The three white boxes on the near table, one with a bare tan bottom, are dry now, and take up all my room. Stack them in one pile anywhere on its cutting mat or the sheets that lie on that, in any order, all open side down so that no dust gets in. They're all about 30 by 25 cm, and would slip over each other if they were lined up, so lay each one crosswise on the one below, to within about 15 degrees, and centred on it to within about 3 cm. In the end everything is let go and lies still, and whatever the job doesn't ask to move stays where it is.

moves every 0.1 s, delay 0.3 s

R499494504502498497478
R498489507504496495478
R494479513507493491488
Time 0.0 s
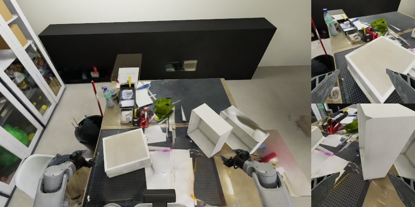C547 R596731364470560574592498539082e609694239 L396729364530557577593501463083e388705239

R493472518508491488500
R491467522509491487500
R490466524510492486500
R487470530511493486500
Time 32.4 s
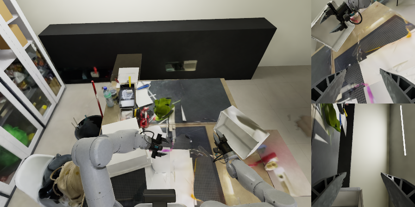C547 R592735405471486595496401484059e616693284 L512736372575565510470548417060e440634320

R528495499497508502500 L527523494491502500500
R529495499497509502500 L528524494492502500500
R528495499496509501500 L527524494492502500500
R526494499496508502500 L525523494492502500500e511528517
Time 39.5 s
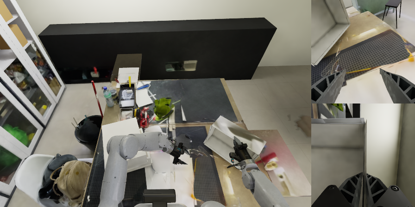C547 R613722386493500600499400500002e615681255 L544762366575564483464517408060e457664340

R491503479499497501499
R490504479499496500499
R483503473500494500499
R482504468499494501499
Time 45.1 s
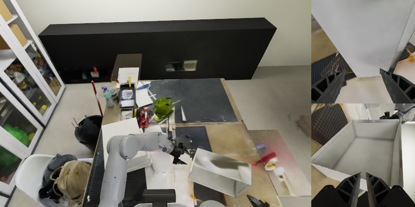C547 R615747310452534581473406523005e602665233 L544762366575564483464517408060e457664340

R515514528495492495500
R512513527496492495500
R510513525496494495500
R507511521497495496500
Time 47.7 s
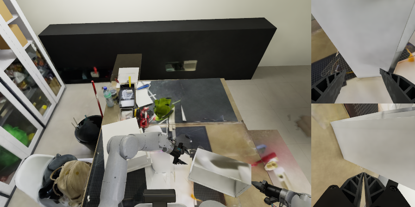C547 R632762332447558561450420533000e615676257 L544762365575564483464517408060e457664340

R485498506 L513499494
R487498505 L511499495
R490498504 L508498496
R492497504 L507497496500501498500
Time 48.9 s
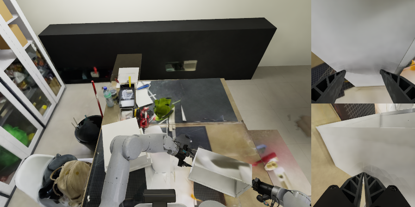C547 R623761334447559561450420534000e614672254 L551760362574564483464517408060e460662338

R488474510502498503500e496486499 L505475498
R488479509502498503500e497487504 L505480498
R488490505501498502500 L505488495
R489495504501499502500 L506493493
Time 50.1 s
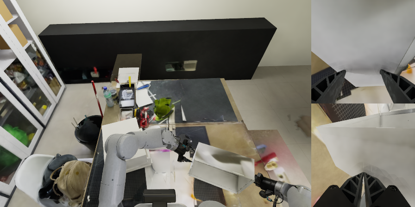C547 R622749336447559561449421533000e611665252 L550749364575564483464518408060e457656336

R477492515507497503500 L496488498505500497500
R468488523511496503500 L486483503508499497500
R462487526513494503500 L479480506510498497500
R469489518509495503500 L488484502506500498500
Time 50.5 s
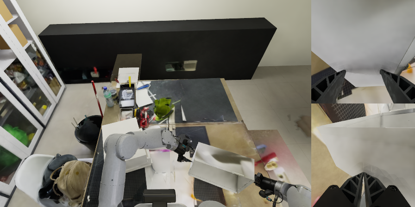C547 R621749338447559562449420532000e611666252 L549747364575564485465520409060e456654335

R469489518509496503500 L488484502506500498500
R464486524512495503500 L482481505510499497500
R459484526513494503500 L478478506511499497500
R459484525513495503500 L478477507511499498500e477483485
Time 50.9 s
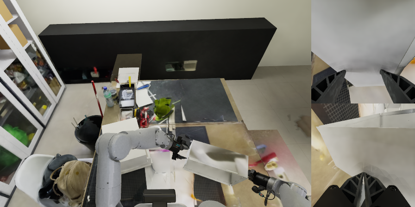C547 R614746344445552566447418521000e612667251 L541743368576565494468530410060e451647332

R459482525513495503500 L478477507511500498500e476485485
R459482523513495503500 L479477506511500498500
R459481523513495503500 L479477506511500498500
R459480522513495503500 L479477506511500498500
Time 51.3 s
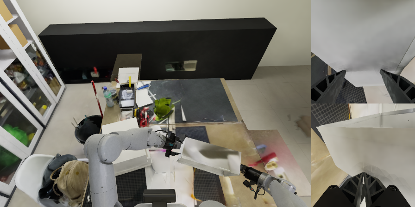C547 R604742354444540572445416504000e612669251 L530735374576564509471546416060e443639326

R459480521513495503500 L480477506511500498500
R459480519513495503500 L480477505511501498500
R458479519514495503500 L479477505511502498500e477494484
R458479518513496503500 L479478505510501499500e476496484
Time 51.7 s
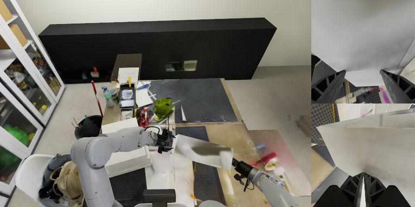C547 R593736363442528576445417488000e613672253 L519727379576561522474560425060e436634319

R457480516513496503500 L479478505510500499500
R456479515514495503500 L478477504512501499500
R456480514513495503500 L478479503511502499500
R456480513513495503500 L478480502511502498500
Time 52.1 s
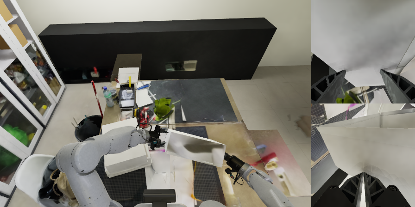C547 R583730371441514579445421473000e615675256 L508719384576556533474572436060e428631312

R454480512513495503500 L476481502511501498500
R455481512513495502500 L476482500510501499500
R454481510513495502500 L475483499510501499500e472506482
R453481510513495502500 L474485498511501498500e469510481
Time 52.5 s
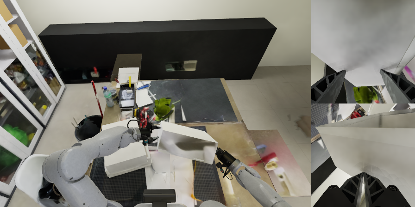C547 R572724377440499580446427459000e616679262 L497710389576549543475583450060e420630305

R453482508512494502500 L475486499510500498500
R453483507512494502500 L474488498510500498500
R452483507513494501500 L472489496510500498500
R453484506512494501500 L472492495509500498500
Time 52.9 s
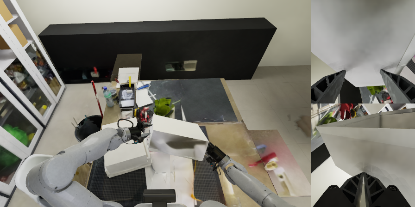C547 R559719383439486578446435446000e618685270 L484704391575541551475590464060e410632298

R454484506511494501500 L473493494509500498500e473518481
R453485506511494500500 L472495494508500497500e472521480
R454485505511494500500 L474495493508499497500
R454486503511493500500 L473497493508499497500
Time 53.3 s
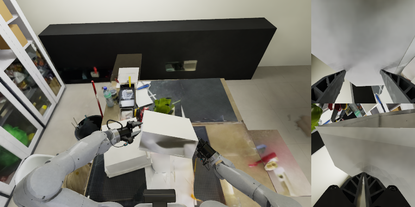C547 R545715388437475573448444436000e617691281 L470699392574532559476595479060e402636290

R453487503511493499500 L472499492508499497500
R454487503510493499500 L472500492507499497500
R453487502509493500500 L472500493506499496500
R452488501509493499500 L471502492506499496500e485520484
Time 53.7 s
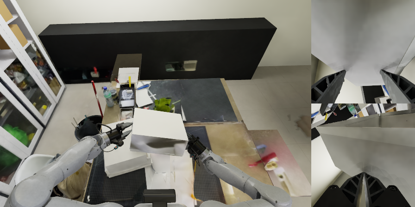C547 R532713392434467567449454427000e614697291 L456698391573522565479597490060e393643283

R453489500509492499500 L472503492506498496500e487519485
R454490500509492499500 L473504492506498496500
R453491500508492498500 L472506492506498496500
R453492500507492498500 L473506493505498496500
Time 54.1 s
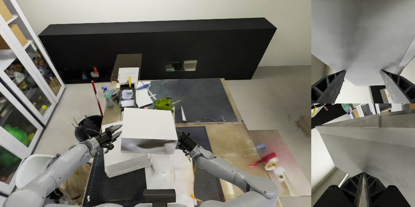C547 R519711395430463561451463421000e610702301 L443698390570514570482598499060e388649277

R453493499506492497500 L473508493504498496500
R452494498506492497500 L472509492504497495500
R453494498506492497500 L473510492504497495500
R453496498505492497500 L474511493504498496500
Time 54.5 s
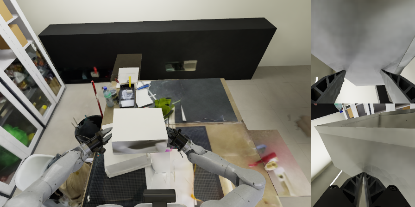C547 R503709399425460552455473415000e602706312 L428701388566504575486599508060e384655273

R453497497505492497500 L475512493503498496500
R456498496504492497500 L477512494502498495500
R467498494503493498500e482497517 L488509495501499496500
R471499493502493498500e485496514 L492508496501499497500
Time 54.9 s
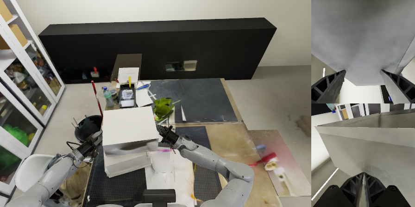C547 R489709402420461545459481411000e594708321 L414705386561495579490599513060e383659273

R472500492502493498500 L493507496501500497500
R473500491502494498500 L494507496501500497500
R476500491502495498500 L497507496
R479500491502495499500 L499505497501501498500
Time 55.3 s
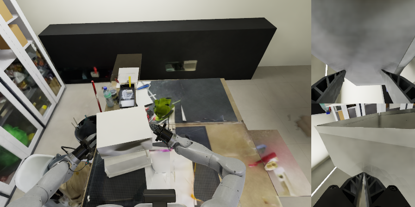C547 R481709404417462541462484409000e588708326 L406708385558492581493599515060e381662273

R482499490501495499500 L502504497
R484500489501495499500 L504504497
R485501489501495499500 L505504498
R485501489501495499500 L504505498500501498500
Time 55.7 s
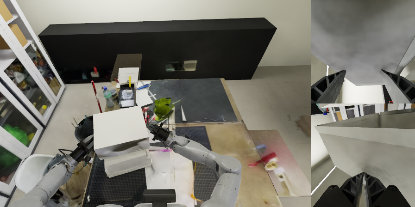C547 R475710405415463539464486408000e584708329 L401710384556489582494598517060e380664273

R484501489501495499500 L504505497
R484501488501495499500 L504504497
R485501488502495500500 L504504498
R486500488502495500500 L506503498
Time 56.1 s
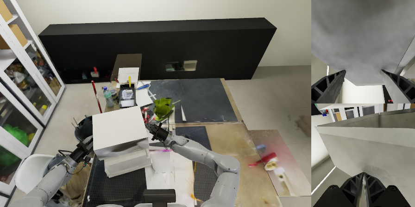C547 R474710405415464538465487407000e583708330 L400712383555489583495598517060e380666273

R488500488501496500500 L507502498
R488499488501496500500 L508500498
R488498488501496500500 L508500499
R489498488501496500500 L508500499
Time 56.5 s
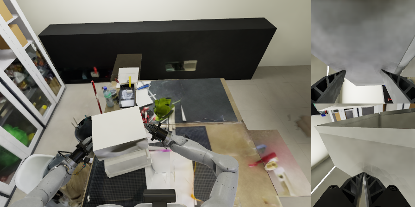C547 R473711406414464537465487407000e582709331 L399713383554488583495598517060e380667273

R489498487501496500500 L508500498
R488498487501496500500 L508500498
R488498488501496500500 L508500499
R489502487501496500500 L508504498
R489506487501495500500 L508508497
R489512488501495500500 L508513497500501499500
R488515488501495501500 L508515497501501500500
R488514488501495501500 L509514496
R488510488501495500500 L508511497
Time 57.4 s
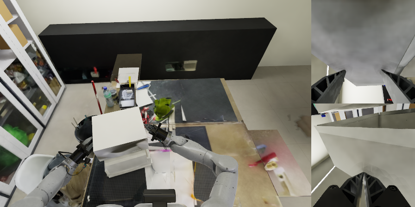C547 R473713405414463536466488407000e581710331 L399715383554488583495598517060e379668274

R488506488501496500500 L508507497
R489504488501496500500 L508506498500501499500
R493503492500497500500 L505503498
R497502497500498500500 L503502498500500500500
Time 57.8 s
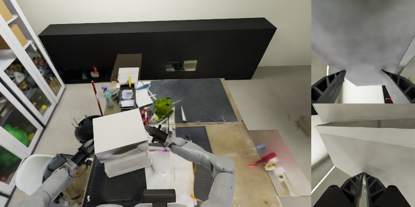C547 R473718406414463535467488406000e579712331 L399719382554488583494598518060e379671274

R501502498 L499502497
R504502499500499500500 L496501497
R506501501 L494501497
R508501503 L493501498
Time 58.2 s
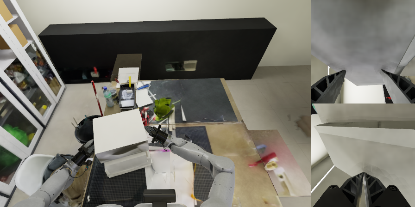C547 R473718405414462534468489406000e578713331 L399720382553487584494598519060e379672274

R506500504 L496501498
R506500503 L496501498
R506499502 L496500498
R507499503 L495500498
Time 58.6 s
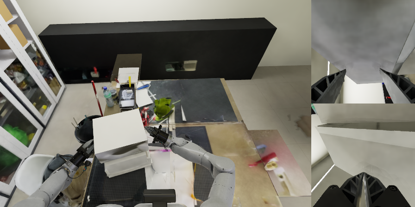C547 R474719405414462533469489406000e579713330 L397720381554487583494598519060e379672274

R506498503 L495500498
R506499503 L495500498
R505499502 L498500499
R503499502
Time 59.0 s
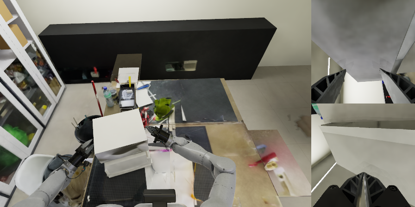C547 R476719406414462533469489406000e580713330 L395719381554487583494598519060e379671274

R502499501
hold
hold
hold
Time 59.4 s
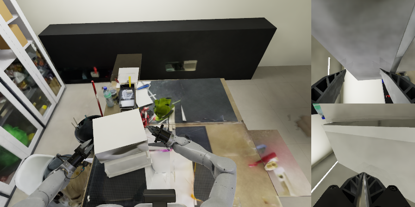C547 R477719406414462534468489406000e581713329 L394719381554487583494598519060e379671274

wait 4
R512496496500501500517 L496496491500500500505
R525492491500501500517 L491491482500500500505
R532491490500500500540 L489490479499500501515
R529492490500500500540 L490492481499500501512
R524493492500501500529 L492493484499500500507
R518494493500500500511 L494494488
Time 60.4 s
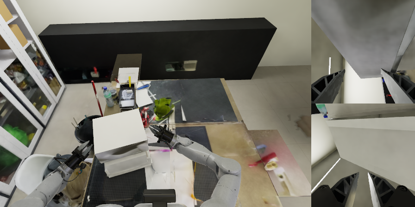C547 R483717404414462534468488406022e586711327 L392717376554487583494598519066e380667274

R510497496 L497496494e500499491
R508497496500500500526 L497497495501499500507e499502489
R508497495500500500525 L497495494502499500507
R508497496500500500514 L498496494
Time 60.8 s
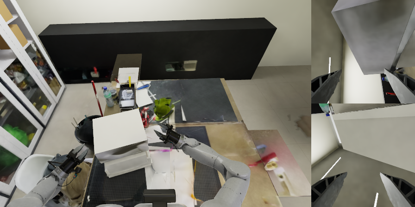C547 R492714402414462535467489406057e593708322 L389715370554489583494598517076e381661273

R507497497 L497496496
R505497497 L498497496e500502491
R504498497 L498497497e499503489
R504498496 L498496498
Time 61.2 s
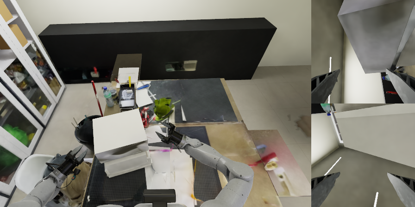C547 R495714401414462535467489406081e595708320 L388714368554488584494598518082e382661270

R504498497 L499497497
R504498497 L499497497
R502498498 L499497498
R500499498 Le499504493
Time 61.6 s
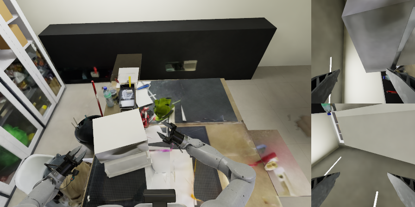C547 R498713400414462535467489406082e597707319 L388713366554488584494598518082e382661268

R499499498 Le499505493
R498500498 L500498501
R498500499
hold
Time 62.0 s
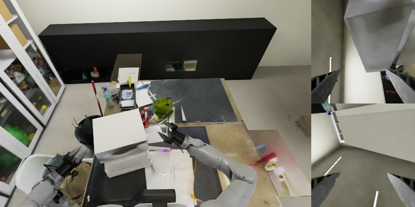C547 R499712399414462535467489406082e597706318 L387712365554489584493598518082e382661266

hold
hold
hold
hold
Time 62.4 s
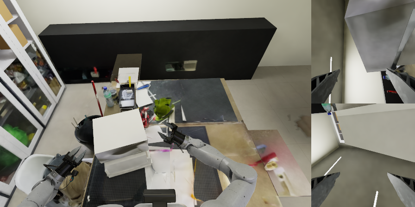C547 R499712399414462535467489406082e597706318 L387712365554488584494598518082e382662266

hold
hold
hold
hold
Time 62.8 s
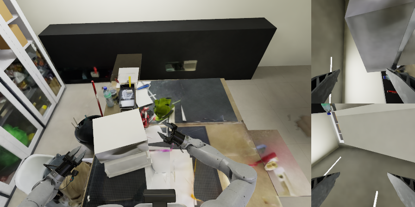C547 R499712399414462535467488406082e597707318 L387712365554488584494598519082e382662266

hold
hold
hold
hold
